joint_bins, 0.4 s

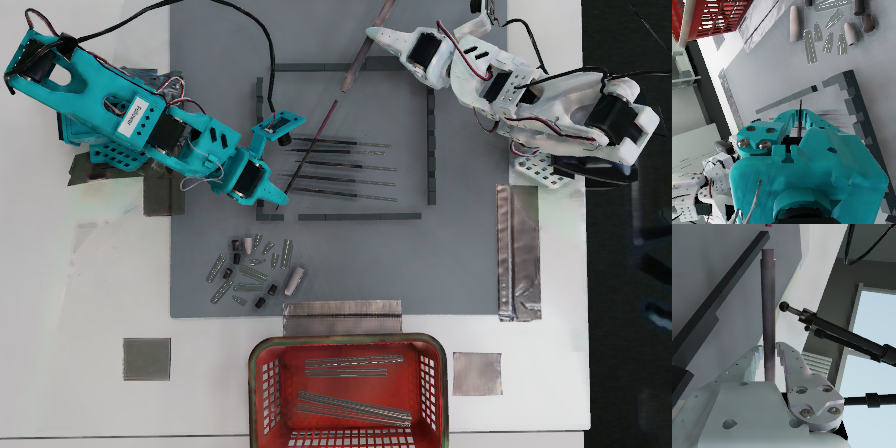R joints 32 -35 91 -34 6, 102 -38 71, 44 81 -38, 13 36 92, 9. L joints 33 -64 81 24 1, -87 51 67, -33 -66 -67, 30 60 -74, 2. Camera -117 -19 865, 1 2 -100, 5 -100 -2

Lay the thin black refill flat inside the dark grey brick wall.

128 126 127 130 128 0 128 128 129 128 127 0
